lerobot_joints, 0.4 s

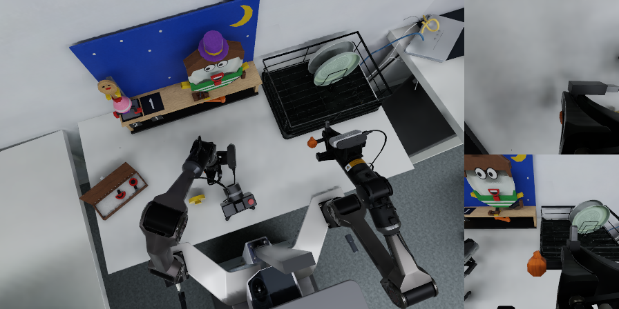R joints 1 28 -31 -2 34 2, 217 -292 267, 89 0 -46, 1 -100 1, 14. L joints -38 110 -72 -3 53 70, 284 61 45, 1 -7 -100, -96 28 -3, 11. Camera 23 72 1080, 26 -8 -96, -32 -95 0
{"right_j1.pos": 1.0, "right_j2.pos": 28.1, "right_j3.pos": -31.2, "right_j4.pos": -1.6, "right_j5.pos": 34.3, "right_j6.pos": 2.0, "right_grip.pos": 13, "left_j1.pos": -38.0, "left_j2.pos": 110.4, "left_j3.pos": -72.1, "left_j4.pos": -3.1, "left_j5.pos": 52.8, "left_j6.pos": 69.5, "left_grip.pos": 10}

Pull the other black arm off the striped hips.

{"right_j1.pos": 1.2, "right_j2.pos": 28.4, "right_j3.pos": -31.2, "right_j4.pos": -2.6, "right_j5.pos": 34.0, "right_j6.pos": 2.9, "right_grip.pos": 0, "left_j1.pos": -38.4, "left_j2.pos": 111.2, "left_j3.pos": -72.4, "left_j4.pos": -3.2, "left_j5.pos": 53.4, "left_j6.pos": 69.3, "left_grip.pos": 0}
